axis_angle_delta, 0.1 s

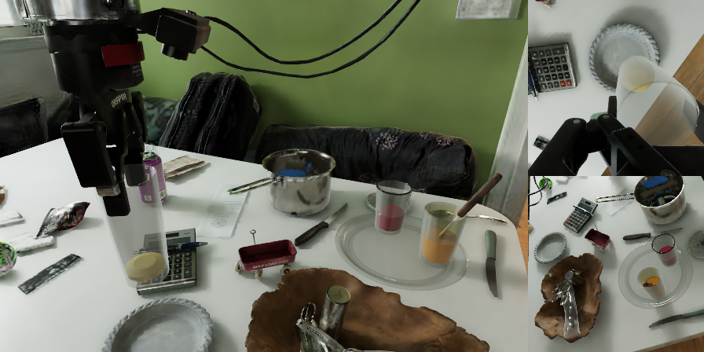R 579 470 256, -1 0 -100, -81 59 1, 64. Camera 229 557 428, 71 -56 -43, -63 -78 -3

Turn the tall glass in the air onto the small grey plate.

position: 1.3 -0.6 -0.8; rotation: -0.01 -0.01 1.00 27.0; gripper: 2.4
